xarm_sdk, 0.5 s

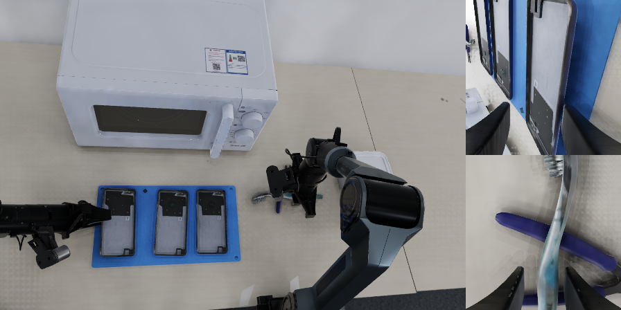R 277 -374 23, -9 -8 -99, 100 3 -9, 31. L 227 93 40, 14 -83 -54, 1 55 -84, 41. Camera -5 -10 867, 41 -22 -88, -8 -98 21
right.set_servo_cartesian([277.2, -373.6, 22.8, -174.9, 4.2, 92.2])
right.set_gripper_position(260)
left.set_servo_cartesian([227.0, 92.7, 39.6, -122.9, 4.8, -173.2])
left.set_gripper_position(346)

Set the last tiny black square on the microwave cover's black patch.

right.set_servo_cartesian([271.9, -333.0, 67.1, -175.9, 3.9, 96.7])
right.set_gripper_position(266)
left.set_servo_cartesian([230.3, 144.3, 69.9, -125.2, 6.7, -170.5])
left.set_gripper_position(354)
